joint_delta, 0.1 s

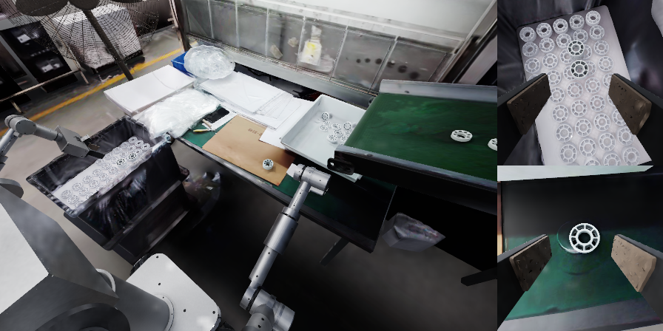R joints 141 -100 -67 -64 -6 74 10, 733 -304 54, 58 -6 -82, -9 -100 1, 66. L joints 108 107 -116 -131 -28 86 19, 280 585 67, 49 -9 -87, -17 -99 0, 63. Camera 150 -406 814, 51 38 -77, 60 -80 0

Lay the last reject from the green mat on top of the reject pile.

R499503501501503496496499 L498499501497501502496501
